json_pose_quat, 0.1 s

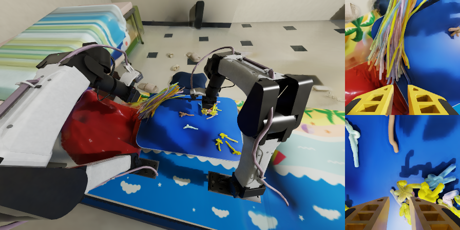R 360 -82 85, -24 13 -96, 97 -4 -25, 21. L 297 256 211, 38 -18 -91, -43 -90 0, 15. Camera 48 7 562, 43 15 -89, 17 -98 -8
{"right": {"position": [0.360, -0.082, 0.085], "rotation": [0.129, -0.719, -0.682, 0.044], "gripper": 0.021}, "left": {"position": [0.297, 0.256, 0.211], "rotation": [0.048, 0.952, -0.215, 0.211], "gripper": 0.015}}

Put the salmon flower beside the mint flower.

{"right": {"position": [0.371, -0.113, 0.100], "rotation": [0.129, -0.716, -0.686, 0.017]}, "left": {"rotation": [0.048, 0.952, -0.215, 0.212]}}
